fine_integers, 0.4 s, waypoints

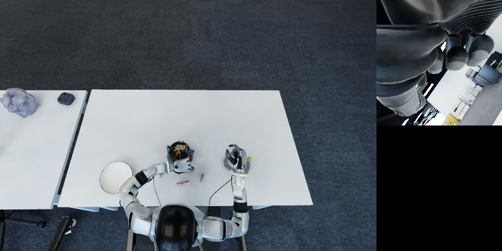R 351 -209 263, 50 86 14, 68 -49 54, 15, tips -41 79 127, -39 108 127, -32 75 77, -47 78 73, -57 81 60. L 280 -29 115, 15 -41 -90, 6 -90 43, 23, tips 14 78 131, 12 114 129, 14 81 76, 29 84 75, 42 84 66. Camera -6 -28 1121, 48 2 -88, 8 -100 2
35092,-20904,26339,-12778,-13510,-20852,1532,-4102,7901,12657,-3851,10757,12697,-3246,7537,7734,-4713,7780,7294,-5701,8071,5986,27980,-2947,11492,26970,1201,1840,2304,1353,7778,13102,1152,11429,12949,1389,8132,7635,2908,8379,7471,4238,8437,6618

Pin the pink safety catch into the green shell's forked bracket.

35188,-21695,27348,-12520,-13124,-21223,1964,-4107,7930,12640,-3852,10715,12681,-3250,7536,7739,-4713,7780,7293,-5701,8071,5985,24923,-10141,4841,31164,-2969,4084,2082,1346,7756,13112,1152,11430,12949,1389,8132,7635,2907,8379,7471,4240,8435,6624
